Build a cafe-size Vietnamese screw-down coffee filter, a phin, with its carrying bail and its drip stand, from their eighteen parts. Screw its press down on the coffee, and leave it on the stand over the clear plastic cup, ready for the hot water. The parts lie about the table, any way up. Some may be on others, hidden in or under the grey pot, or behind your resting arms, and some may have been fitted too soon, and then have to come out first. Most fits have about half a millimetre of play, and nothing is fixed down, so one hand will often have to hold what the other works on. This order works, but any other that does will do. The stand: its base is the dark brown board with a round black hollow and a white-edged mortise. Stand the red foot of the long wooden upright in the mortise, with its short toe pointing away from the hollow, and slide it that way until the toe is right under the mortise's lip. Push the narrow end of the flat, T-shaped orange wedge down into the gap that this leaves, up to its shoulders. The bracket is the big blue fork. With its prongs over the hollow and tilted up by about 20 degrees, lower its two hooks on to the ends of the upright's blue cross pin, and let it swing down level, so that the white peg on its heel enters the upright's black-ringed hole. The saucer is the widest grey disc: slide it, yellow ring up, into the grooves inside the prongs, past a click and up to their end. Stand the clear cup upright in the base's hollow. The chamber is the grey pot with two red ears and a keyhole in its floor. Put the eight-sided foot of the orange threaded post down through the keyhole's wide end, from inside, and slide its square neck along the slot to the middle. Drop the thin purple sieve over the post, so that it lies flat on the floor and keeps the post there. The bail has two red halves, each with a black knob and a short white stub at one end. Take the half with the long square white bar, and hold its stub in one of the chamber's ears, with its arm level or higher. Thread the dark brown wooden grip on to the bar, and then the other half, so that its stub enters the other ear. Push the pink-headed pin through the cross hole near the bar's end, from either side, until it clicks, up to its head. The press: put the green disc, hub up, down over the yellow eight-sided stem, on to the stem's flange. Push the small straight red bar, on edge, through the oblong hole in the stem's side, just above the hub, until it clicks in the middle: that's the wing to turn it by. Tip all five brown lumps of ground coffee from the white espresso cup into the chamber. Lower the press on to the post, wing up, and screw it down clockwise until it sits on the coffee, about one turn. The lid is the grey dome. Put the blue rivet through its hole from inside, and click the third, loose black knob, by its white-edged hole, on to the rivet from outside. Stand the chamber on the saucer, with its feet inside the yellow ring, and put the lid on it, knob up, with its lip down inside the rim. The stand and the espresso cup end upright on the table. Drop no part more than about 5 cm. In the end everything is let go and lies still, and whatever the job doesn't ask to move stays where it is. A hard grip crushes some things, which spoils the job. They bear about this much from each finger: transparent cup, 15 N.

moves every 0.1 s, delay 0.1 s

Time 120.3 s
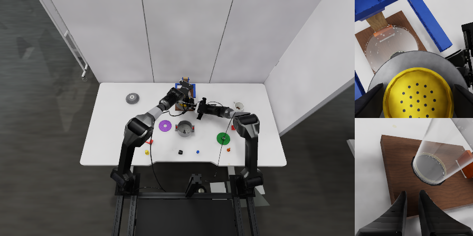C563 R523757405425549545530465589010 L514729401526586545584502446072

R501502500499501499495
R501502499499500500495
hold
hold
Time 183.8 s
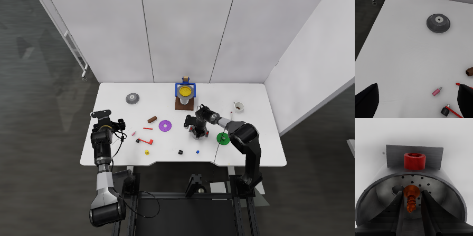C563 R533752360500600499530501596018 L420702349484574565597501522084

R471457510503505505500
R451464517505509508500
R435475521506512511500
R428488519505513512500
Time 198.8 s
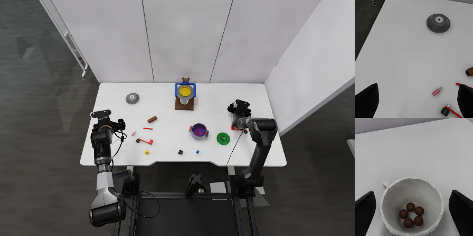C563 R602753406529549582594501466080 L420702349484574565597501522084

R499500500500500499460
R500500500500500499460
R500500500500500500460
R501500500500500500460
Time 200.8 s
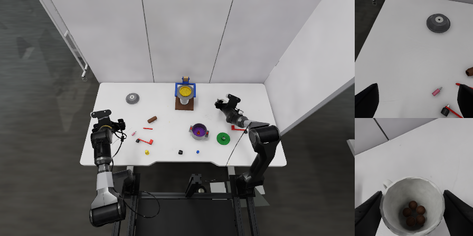C563 R565739402492559580589541479063 L420702349484574565597501522084

R426478466487493525490
R428479460485494523490
R434480452482497520490
R438481447480499519490
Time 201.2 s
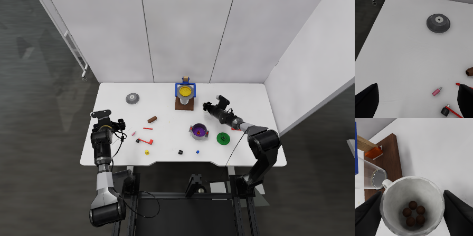C563 R542735390470567568578558476063 L420702349484574565597501522084

R447483440477503516490
R453485435476505511490
R466489435476508505490
R475493437477511501490
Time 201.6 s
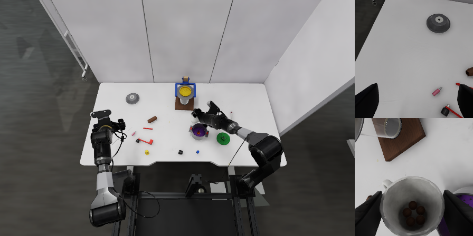C563 R525732370463579549568559456063 L420702349484574565597501522084

R487506450480512497490
R495519462483513494490
R499522479489509495490
R500523490494505497490
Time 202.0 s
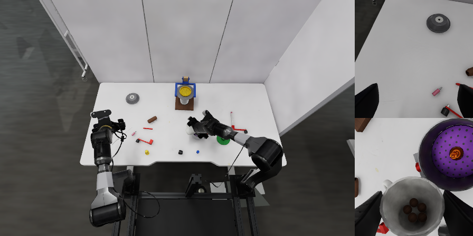C563 R522737356473589536563545437063 L420702349484574565597501522084

R499514497
R499507498
R499503499
R499501499
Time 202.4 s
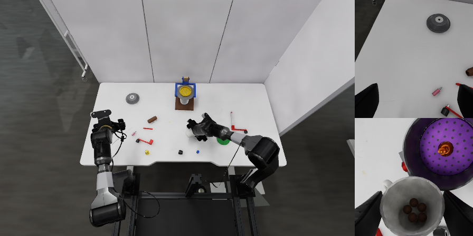C563 R522740355474590534562543435063 L420702349484574565597501522084

R500501498
R500502498
R500501498
hold
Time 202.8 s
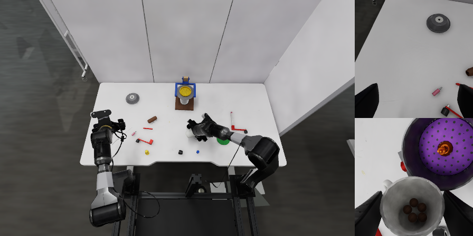C563 R522740355474590534563543435063 L420702349484574565597501522084

hold
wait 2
R501499501499500502490
R503500503497500505490
R503500503496500507490
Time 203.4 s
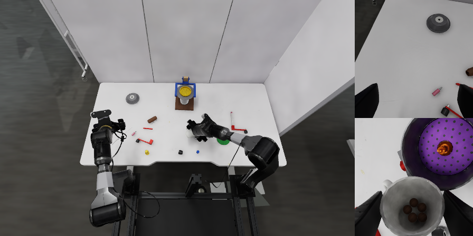C563 R522741355473590533564543436063 L420702349484574565597501522084

R503499503495501509490
R502497502495501509490
R502496502495501510490
R502497502496501509490
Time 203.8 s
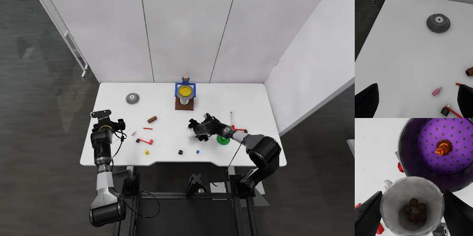C563 R523741355465589528559544433063 L420702349484574565597501522084

R502497502496501509490
R502497503496501509490
R503497503495501510490
R503497502495501510490
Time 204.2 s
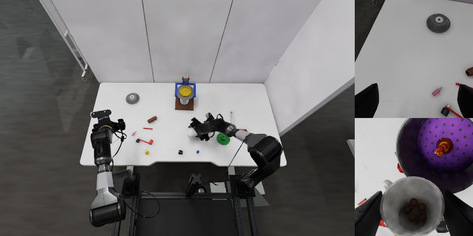C563 R523741356457587525555547431063 L420702349484574565597501522084

R503497500494500510490
R502498499493500511490
R502498499492499512490
R501499498491499513490
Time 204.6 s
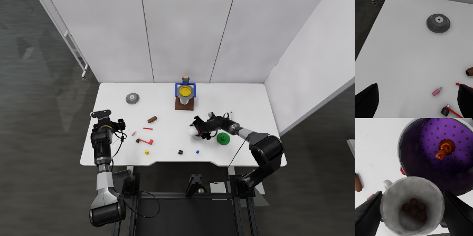C563 R525740358448583522549550428063 L420702349484574565597501522084

R501501497490499514490
R501502497489499516490
R501502498488499518490
R502500499487499520490
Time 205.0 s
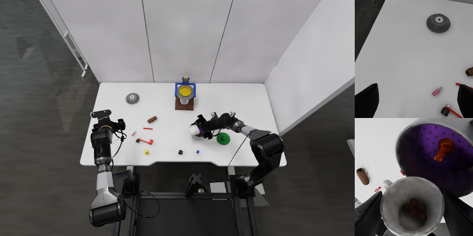C563 R527741358437576515541550424063 L420702349484574565597501522084

R502499500486498522490
R502497500486498524490
R501496500487498525490
R500493502489499524490
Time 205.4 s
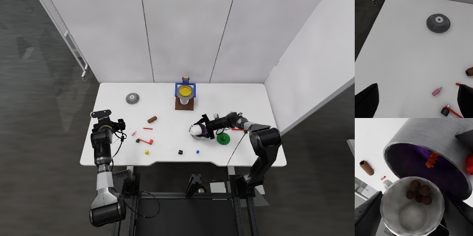C563 R529743358422563505532546417063 L420702349484574565597501522084

R500491503490499522490
R498490503494500516490
R497489503497500511490
R497490503499500507490
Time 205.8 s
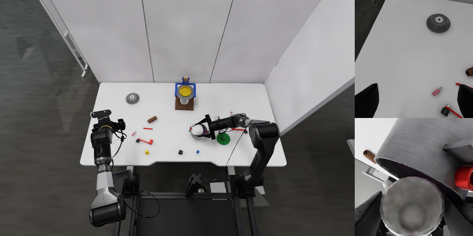C563 R529743358414551500525543413063 L420702349484574565597501522084

R497491502499500506490
R497492503499500505490
R497492503499500505490
R497493503500500504490
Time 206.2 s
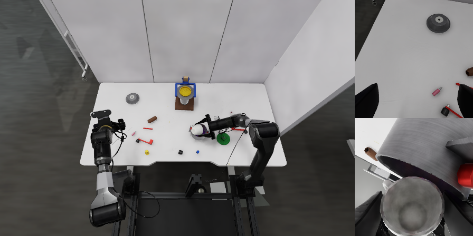C563 R529742359413549500524543413063 L420702349484574565597501522084

R498495501
R499498501
hold
hold
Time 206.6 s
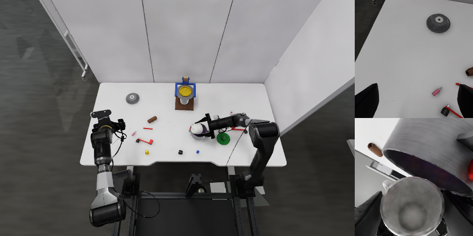C563 R529740359412547500523544413063 L420702349484574565597501522084

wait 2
R501487499501500499490
R501473499502499498490
R515470504514499486490
R529474508526499475490
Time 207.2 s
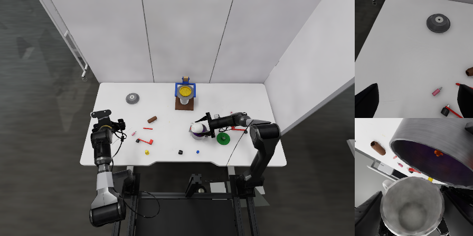C563 R529735360413548502523546414063 L420702349484574565597501522084

R544480517537501466490
R553483526542503463490
R558476533545506463490
R561470536546507463490
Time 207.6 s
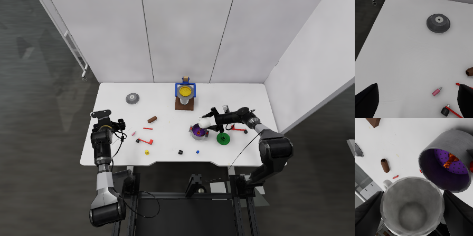C563 R544726366435571528544565438063 L420702349484574565597501522084

R564466540546507462490
R566463544546507461490
R564468549544504458490
R561472553542502456490
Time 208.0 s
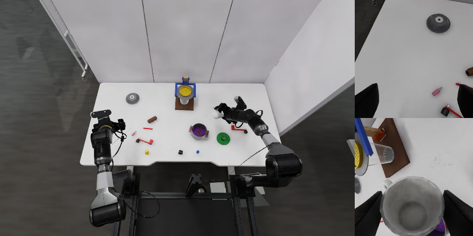C563 R563717379467570564569564466063 L420702349484574565597501522084

R549494557537495454490
R536514561532490454490
R516542554523484459490
R501556547517480465490
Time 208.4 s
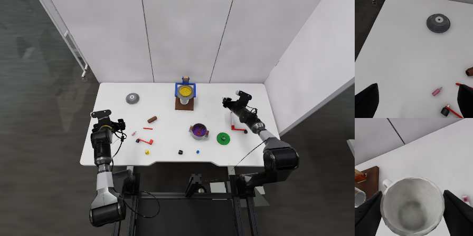C563 R576722396491557582595530489063 L420702349484574565597501522084

R486558533514477474490
R478555524512476480490
R478543515511479487490
R480533509510483492490
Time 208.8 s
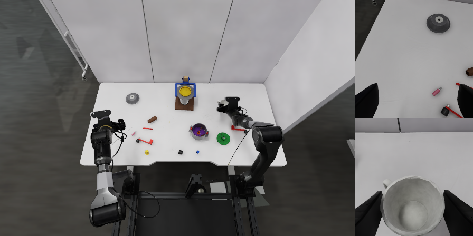C563 R572746404486555582599506513063 L420702349484574565597501522084

R486521506508489497490
R491513504507494499490
R494503503506496500490
R495499502505497500490
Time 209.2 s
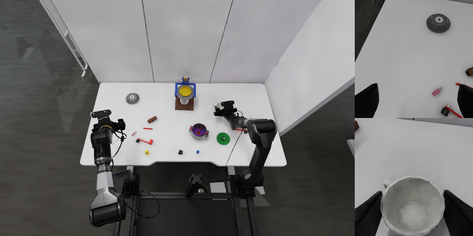C563 R570752405481552583598502521063 L420702349484574565597501522084

R496500500503498500490
R496500499502498500490
R496500499
R496499499
